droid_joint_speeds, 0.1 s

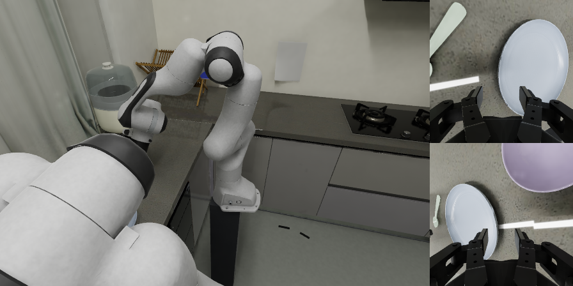R joints -28 -12 33 -156 70 138 -80, 411 -192 103, 18 55 -81, -23 -78 -58, 38. L joints 93 11 -104 -150 -35 149 -22, 429 144 87, 2 -48 -88, -8 -88 47, 51. Camera -114 472 816, 18 -79 -58, -97 -22 0

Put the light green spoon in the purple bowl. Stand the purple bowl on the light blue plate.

[-0.18, 0.09, -0.06, 0.17, -0.49, 0.00, 0.19, 0.55, -0.15, -0.63, 0.15, 0.28, -0.27, -0.43, 0.59, 0.39]
